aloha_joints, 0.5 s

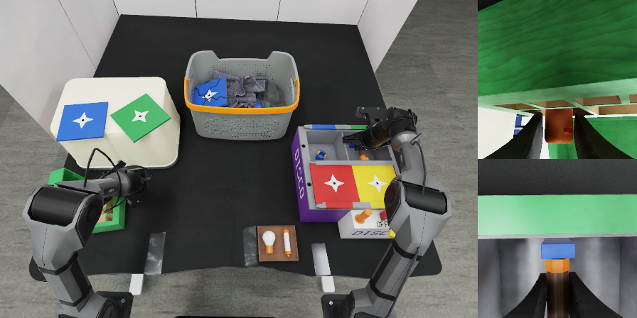R joints -15 125 -106 3 59 -16, 488 -419 95, 26 0 -96, 0 -100 0, 15. L joints -10 115 -52 70 55 38, 345 410 63, 22 74 -63, -96 28 -1, 23. Camera -4 -7 857, 50 -2 -87, 1 -100 2
[-0.176, 2.005, -0.900, 1.225, 0.956, 0.658, 0.23, -0.263, 2.188, -1.846, 0.047, 1.027, -0.271, 0.15]

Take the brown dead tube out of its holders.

[-0.176, 2.005, -0.897, 1.225, 0.958, 0.658, 0.33, -0.272, 2.138, -1.759, 0.051, 0.988, -0.283, 0.08]
